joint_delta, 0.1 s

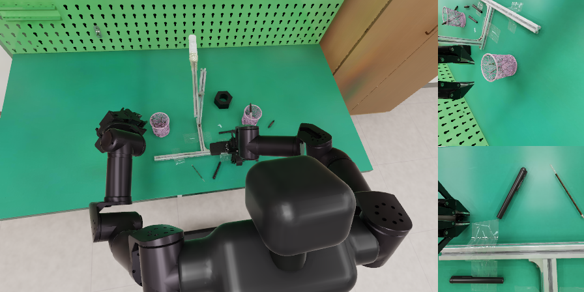R joints -60 -14 106 -69 -29 53 31, 429 -88 14, 1 0 -100, 100 -4 1, 10. L joints -22 29 -9 -86 155 -40 66, 574 318 205, 49 -37 -79, 75 65 16, 29. Camera 7 184 1154, 40 -17 -90, -15 -98 11

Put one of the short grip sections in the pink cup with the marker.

R495492495480494516496490 L500500500500500500500501
